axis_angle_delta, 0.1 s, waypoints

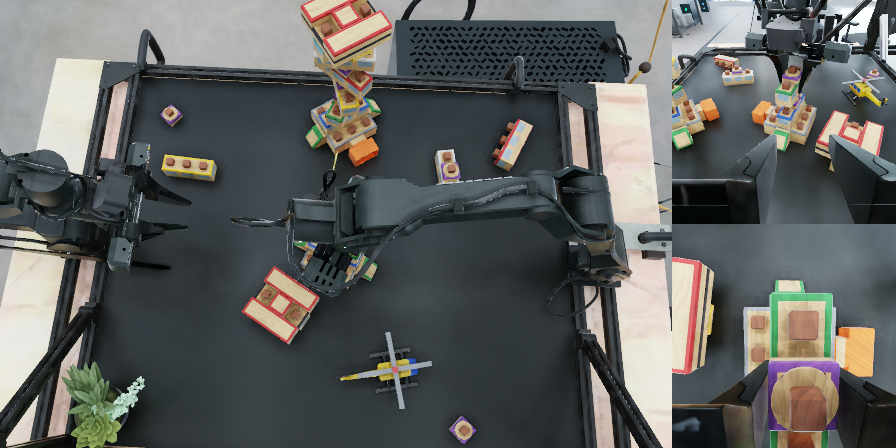R -5 2 109, 10 24 -97, 92 -39 0, 31. L 0 235 202, -1 -94 -33, -100 1 1, 34. Camera -223 -13 959, 28 2 -96, 5 -100 0

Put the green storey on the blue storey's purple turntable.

right position: 0.0 0.0 -0.4; rotation: 0.38 0.84 -0.39 0.2; gripper: 0.0
left position: 0.0 0.0 0.1; rotation: -0.23 -0.46 0.86 0.3; gripper: 3.4
